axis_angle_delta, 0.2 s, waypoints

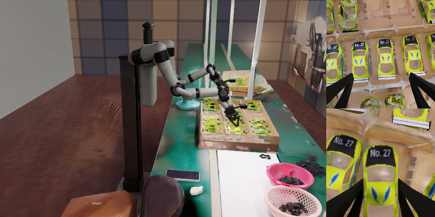R 619 -91 81, 42 11 -90, 25 -97 0, 50. L 577 161 184, 54 -5 -84, -8 -100 0, 89. Base. Camera 406 -1938 843, -13 93 -34, 99 14 0

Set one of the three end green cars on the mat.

right position: -0.5 -0.1 2.3; rotation: -0.03 0.98 -0.19 0.5; gripper: 3.5
left position: 0.0 0.0 0.0
base: 0.0 0.0 0.0
